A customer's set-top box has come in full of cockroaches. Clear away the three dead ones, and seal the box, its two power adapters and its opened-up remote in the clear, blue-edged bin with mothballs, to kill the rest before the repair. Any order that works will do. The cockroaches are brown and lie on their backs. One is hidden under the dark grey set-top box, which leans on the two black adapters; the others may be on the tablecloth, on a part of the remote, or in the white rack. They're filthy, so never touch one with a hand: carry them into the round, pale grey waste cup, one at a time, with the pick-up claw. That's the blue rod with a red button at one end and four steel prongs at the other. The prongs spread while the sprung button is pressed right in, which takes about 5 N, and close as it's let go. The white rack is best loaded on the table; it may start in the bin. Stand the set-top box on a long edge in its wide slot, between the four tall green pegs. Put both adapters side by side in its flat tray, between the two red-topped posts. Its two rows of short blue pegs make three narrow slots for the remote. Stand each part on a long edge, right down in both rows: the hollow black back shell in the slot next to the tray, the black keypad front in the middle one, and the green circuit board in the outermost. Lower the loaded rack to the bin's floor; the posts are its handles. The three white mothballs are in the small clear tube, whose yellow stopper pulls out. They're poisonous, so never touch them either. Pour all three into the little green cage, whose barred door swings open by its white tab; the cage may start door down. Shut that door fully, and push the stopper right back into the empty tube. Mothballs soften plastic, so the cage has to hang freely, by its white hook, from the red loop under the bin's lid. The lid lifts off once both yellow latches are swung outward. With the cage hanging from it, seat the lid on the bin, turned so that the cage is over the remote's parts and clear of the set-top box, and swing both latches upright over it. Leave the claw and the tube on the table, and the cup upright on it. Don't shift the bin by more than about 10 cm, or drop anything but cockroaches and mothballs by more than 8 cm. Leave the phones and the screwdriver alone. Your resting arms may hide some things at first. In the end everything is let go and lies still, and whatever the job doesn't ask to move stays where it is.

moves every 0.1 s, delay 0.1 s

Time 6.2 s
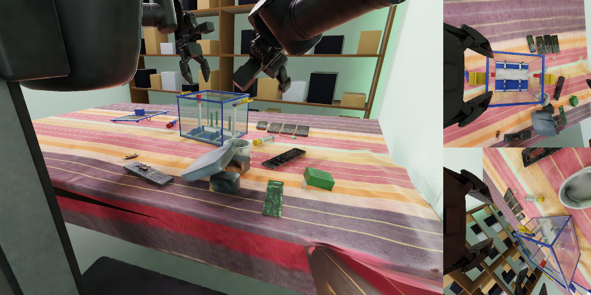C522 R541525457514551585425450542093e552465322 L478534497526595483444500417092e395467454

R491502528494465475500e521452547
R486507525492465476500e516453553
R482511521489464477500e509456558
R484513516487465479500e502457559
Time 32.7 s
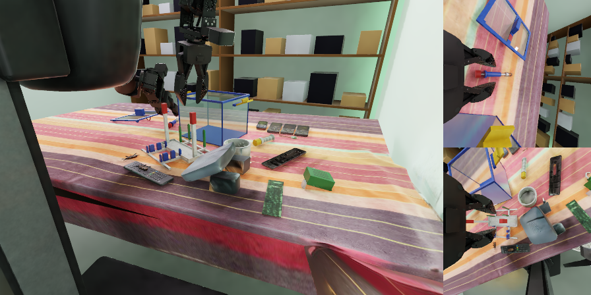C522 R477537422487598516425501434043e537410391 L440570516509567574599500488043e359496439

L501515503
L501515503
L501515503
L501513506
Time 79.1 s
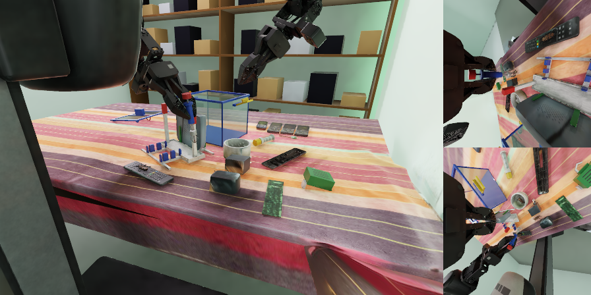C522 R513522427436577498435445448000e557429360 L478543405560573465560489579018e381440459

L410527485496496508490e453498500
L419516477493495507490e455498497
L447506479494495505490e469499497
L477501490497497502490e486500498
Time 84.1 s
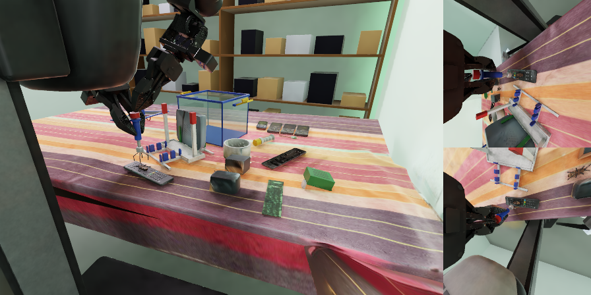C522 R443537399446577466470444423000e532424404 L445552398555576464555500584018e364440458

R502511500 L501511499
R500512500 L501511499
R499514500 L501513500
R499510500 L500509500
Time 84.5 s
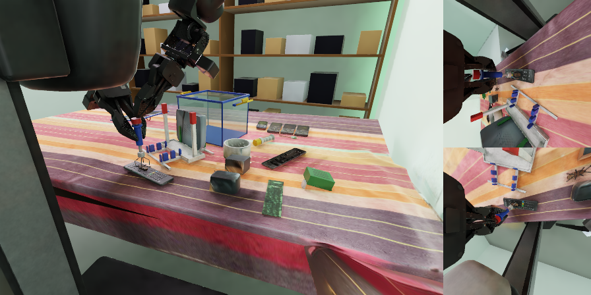C522 R444541399446577466470444422000e533427405 L446556398555576464555500584018e365443459

R499506500 L500506499
R499506500 L500506500
R499501500 L500504500
R499494500
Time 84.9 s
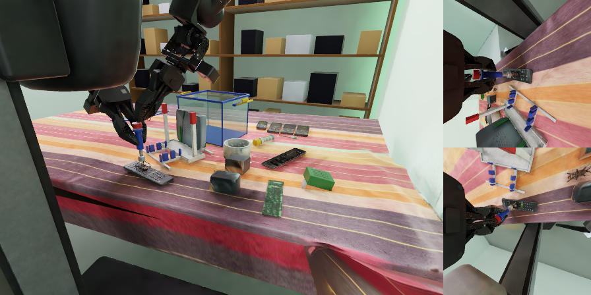C522 R444543398446577466470444423000e532429406 L446559398555576464555500584018e366445459

R499490500
R499488501
R498488501 L499500500
R496488501 L499499501
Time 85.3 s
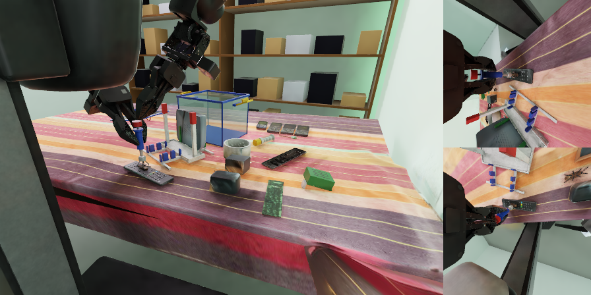C522 R445541398447577466469445423000e533427405 L446558397555575464555500584018e366445459

R496486500 L499494501
R496483500 L499491501
R495481501 L499489501
R495481501 L499489502
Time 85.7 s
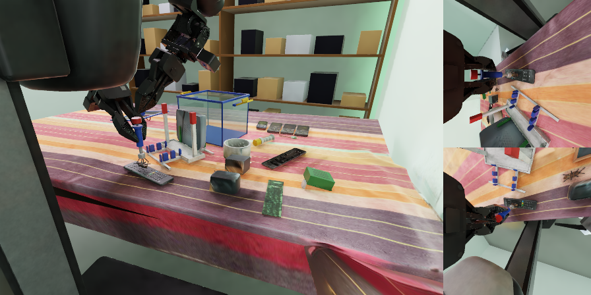C522 R445536398447577466469445423000e533423403 L446556397555575464555500584018e366443459

R496482501 L499488502
R496482501 L499488502
R496486501 L499492501
R496486501 L499493502
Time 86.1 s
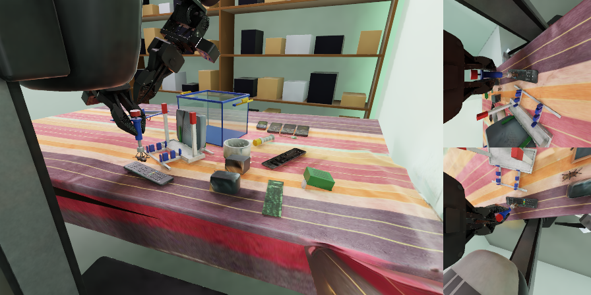C522 R444531399447577466469445423000e533419401 L446551397555575464555500584018e364439458

R496484500 L499491502
R496482500 L499489502
R496482500 L499488501
R496481500 L499488501
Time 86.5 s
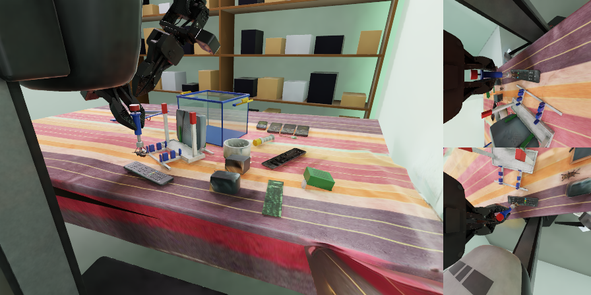C522 R444526398447577466469445423000e534416399 L446547397555575464555500584018e363436458

R496481501 L500488502
R496487501 L500493502
R496493501 L499498502
R496496499 L498501501
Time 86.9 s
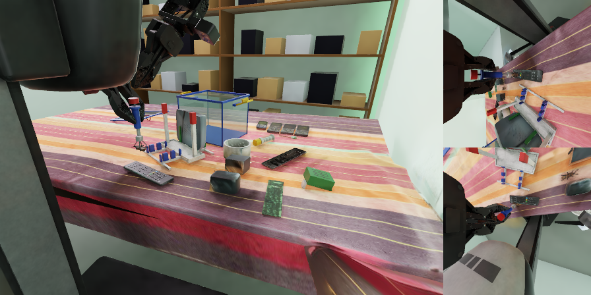C522 R444521399447578466469445423000e534412396 L446543397555575464555500584018e362432457

R496496499 L498501501
R496496499 L499501501
R497497500 L499501502
R497497500 L499501502
R497498500 L499501502
R497498500 L499501502
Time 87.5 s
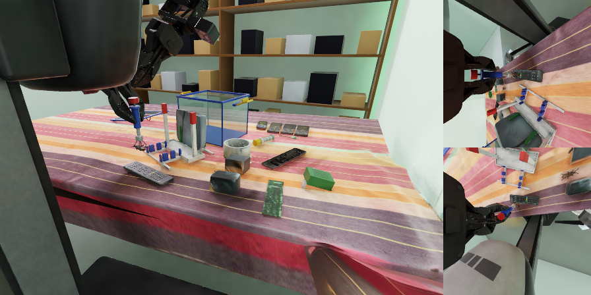C522 R444520398446577466469444423000e534412396 L446543397555575464555500584018e362432457

R497498500 L499501502
R497498500 L499501501
R498498500
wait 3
R500500505e500500500
R505501519501502503500e502501498
R515503537503504504500e505501495
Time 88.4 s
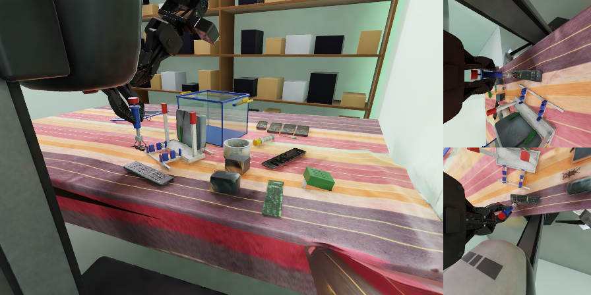C522 R444520400445576466470444423000e534412396 L446543397555575464555500584018e362432457

R530506550503506504500e507502493
R545507557503505504500e508502492
R563509556503504503500e510503491
R578510547503503501500e511503489
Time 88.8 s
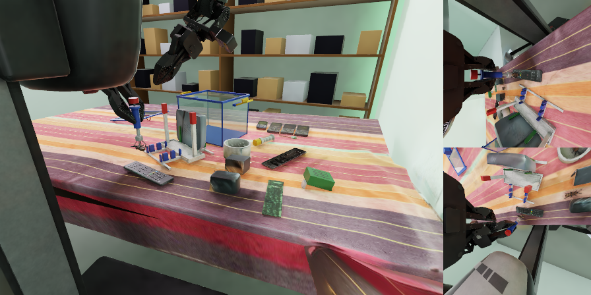C522 R456521419438573471471445422000e537413394 L446543397555575464555500584018e362432457

R590510533502501498500e511503488
R595508518499499495500e510503488
R593506504497498494500e509503489
R582503495497498494500e507502490
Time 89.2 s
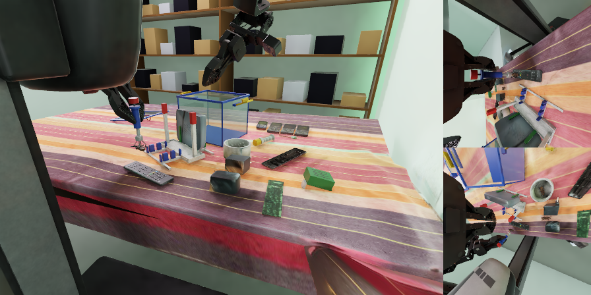C522 R491524430440574470472446421000e541414389 L446543397555575464555500584018e362432457

R566501490496499494500e506501492
R541500493497499496500e503501495
R517500498e501501499
R504500499
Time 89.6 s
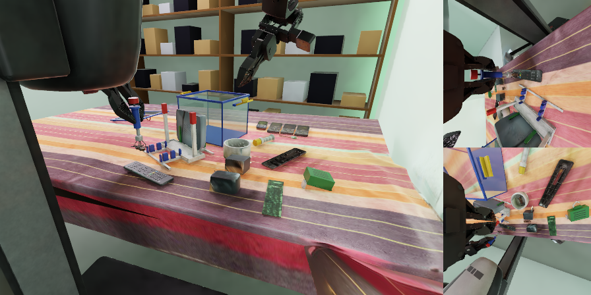C522 R513524427446577466470445422000e543415387 L446543397555576464555500584018e362432457

hold
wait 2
L510501504500499499490e506503502
L536503513499495498490e521510505
L570499520497490496490e538519507
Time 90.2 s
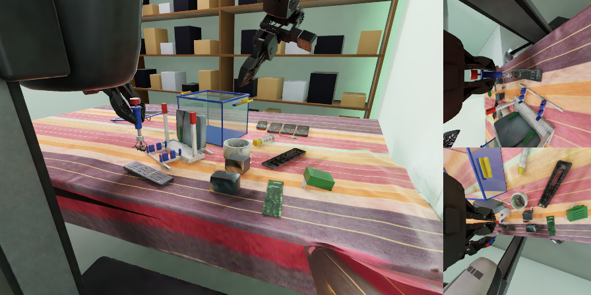C522 R513524427446577466470444422000e543415387 L449544399556575465553501585018e364434457

L593491518495487493490e547524506
L594483510494488491490e545525503
L568483502495492493490e531518500
L532490499497497496490e514509500
